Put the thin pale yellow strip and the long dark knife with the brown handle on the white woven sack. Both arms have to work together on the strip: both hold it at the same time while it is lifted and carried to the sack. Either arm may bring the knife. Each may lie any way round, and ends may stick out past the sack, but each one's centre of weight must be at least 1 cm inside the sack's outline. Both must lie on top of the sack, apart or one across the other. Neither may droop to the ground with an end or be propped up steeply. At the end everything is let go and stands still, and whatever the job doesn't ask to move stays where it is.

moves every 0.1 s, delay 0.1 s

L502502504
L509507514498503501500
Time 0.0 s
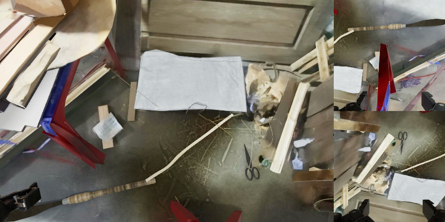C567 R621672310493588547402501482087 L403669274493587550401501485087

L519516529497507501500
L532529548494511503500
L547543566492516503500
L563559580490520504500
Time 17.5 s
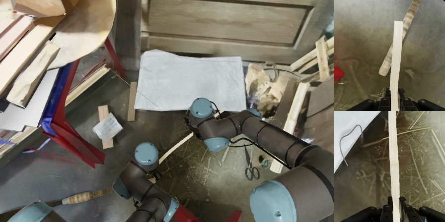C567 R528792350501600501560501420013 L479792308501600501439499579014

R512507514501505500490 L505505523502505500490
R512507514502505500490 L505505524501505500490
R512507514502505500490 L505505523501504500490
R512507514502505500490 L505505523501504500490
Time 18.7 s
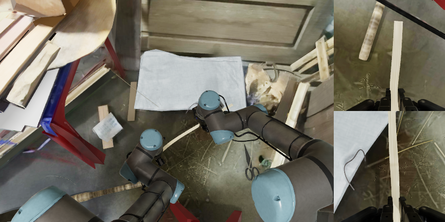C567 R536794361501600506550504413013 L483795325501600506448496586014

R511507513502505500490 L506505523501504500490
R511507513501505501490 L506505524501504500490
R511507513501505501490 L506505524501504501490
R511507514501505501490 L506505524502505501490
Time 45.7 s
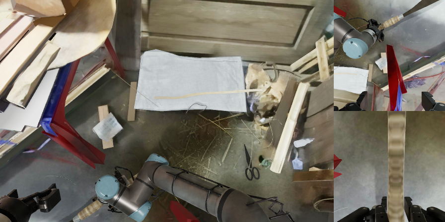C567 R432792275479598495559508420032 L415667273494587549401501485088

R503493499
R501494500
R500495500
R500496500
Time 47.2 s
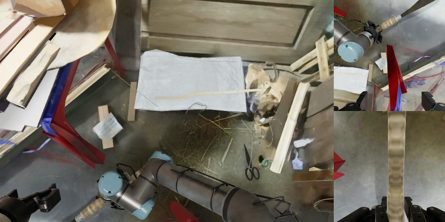C567 R435790282479598495561509421032 L415667273494587549401501485088

R561508622501493498490
R552507601501495498490
R566507614501494499490
R582508625501493499490
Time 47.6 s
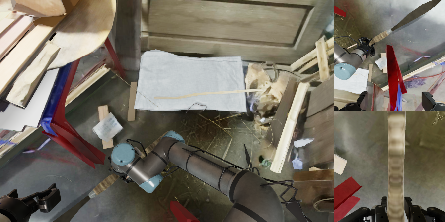C567 R447791308480598495565509424032 L415667273494587549401501485088

R569506601500494499490
R588507615500493499490
R568506584500494500490
R589507598500493500490
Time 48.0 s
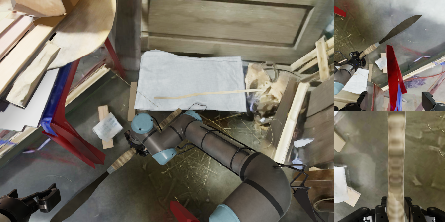C567 R464792336481598494569509428032 L415667273494587549401501485088

R569506573500495500490
R593506589500494500490
R614507599500493501490
R596506581500494501490
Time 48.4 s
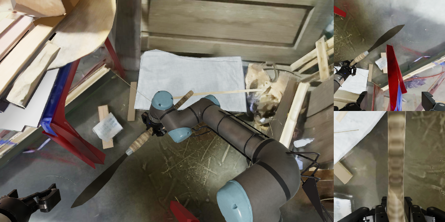C567 R483793357481598494572509431032 L415667273494587549401501485088

R614506586500493501490
R585505560500495501490
R600505564500494501490
R611506564500494502490
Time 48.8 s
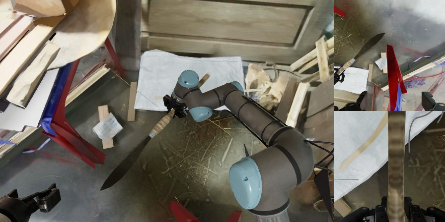C567 R506794377481598493575510435032 L415667273494587549401501485088

R590505550500495502490
R596505549500495502490
R592505543500495502490
R585504537500495502490
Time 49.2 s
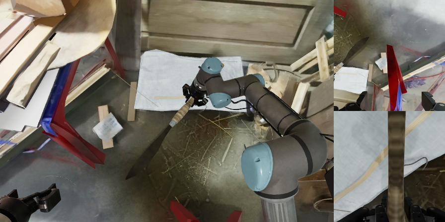C567 R529795391479598492578512438032 L415667273494587549401501485088

R570504529500496502490
R547503518
R528503510
R514502505
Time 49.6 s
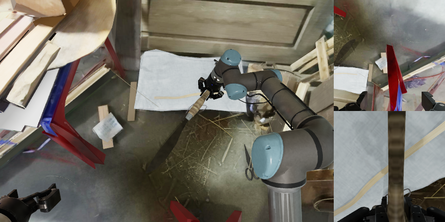C567 R545795399478597492580513441032 L415667273494587549401501485088

R507502502
R503502501
R501502500
hold
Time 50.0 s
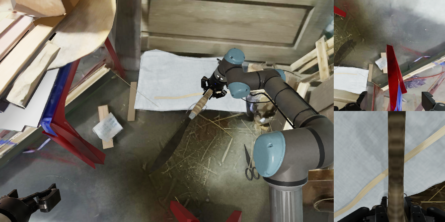C567 R547796399478597492580513441032 L415667273494587549401501485088

hold
hold
R498501505500504500490
R497502511501508500490
R496503517501511500490
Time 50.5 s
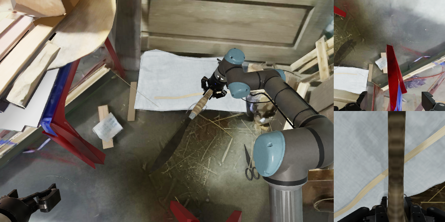C567 R546796400478597492579513440032 L415667273494587549401501485088

R495503521502513500490
R495502518501511500490
R495502519501511500490
R495503519501512500490
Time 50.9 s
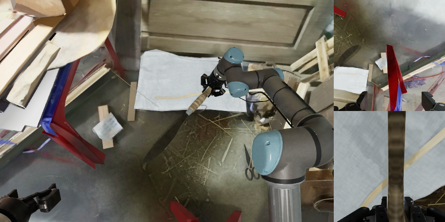C567 R545797404477597495573513433032 L415667273494587549401501485088

R495503521501513500490
R495503523501514500490
R496503518501511500490
R496503519501512500490
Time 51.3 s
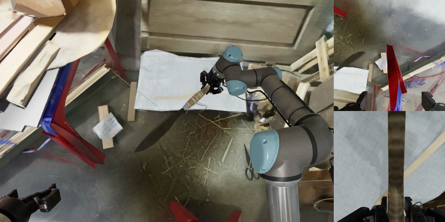C567 R544798409477597498565514425032 L415667273494587549401501485088

R495503519502512500490
R495503521502513500490
R495503523502514500490
R496502519501511500490
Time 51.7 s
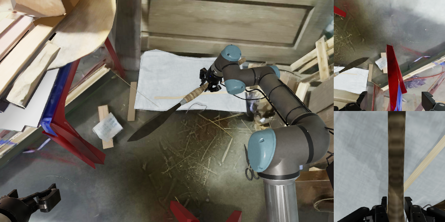C567 R543799414477597501557515419032 L415667273494587549401501485088

R496503519501512500490
R496503520501512500490
R495503521501513500490
R495503523502514500490
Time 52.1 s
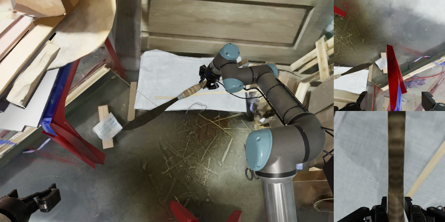C567 R542800418477597504549515414032 L415667273494587549401501485088

R496502519501511500490
R496503519501512500490
R496503520501512500490
R495503521501513500490
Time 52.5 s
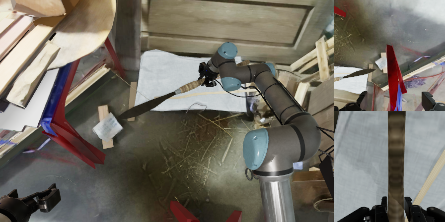C567 R541800423477597507540516410032 L415667273494587549401501485088

R495503521502513500490
R496503518501511500490
R496504517501511500490
R496504516501510500490
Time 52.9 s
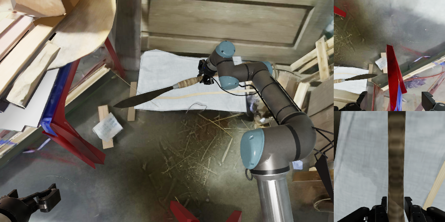C567 R539801428478597511531517406032 L415667273494587549401501485088

R497505514501509500490
R497505513501509500490
R497505512501508500490
R497505512501507500490
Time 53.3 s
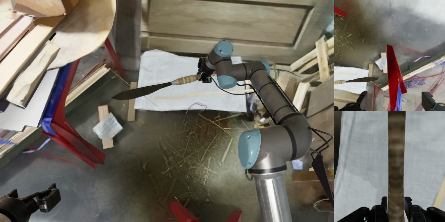C567 R539803431479597513523518404032 L415667273494587549401501485088

R498504509501506500490
R498505507501504500490
R499505504
R499506503
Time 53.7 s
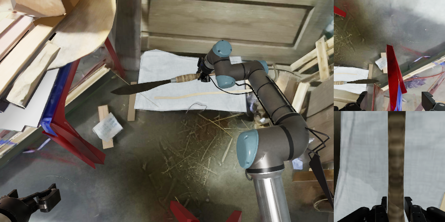C567 R538804433479597514519518404032 L415667273494587549401501485088

R499506502
R499506502
R499506502
R499505501
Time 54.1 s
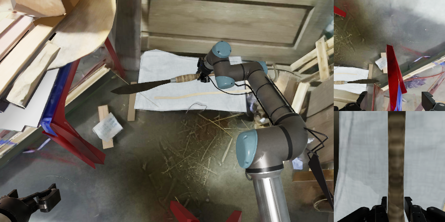C567 R538806433479597514519518403032 L415667273494587549401501485088

R500504501
R500504501
R500504501
R500503501
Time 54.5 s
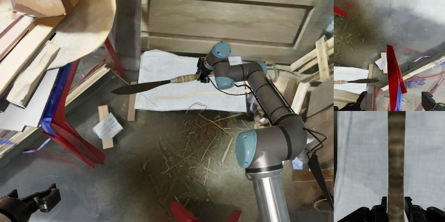C567 R538807433479597514519518403032 L415667273494587549401501485088

R500503501
R500502501
R500503501
R500503501
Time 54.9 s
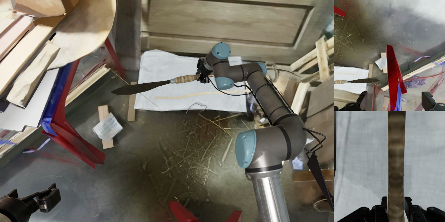C567 R538808433479597514519518403032 L415667273494587549401501485088

R500503501
R500503501
R500503501
R500503501
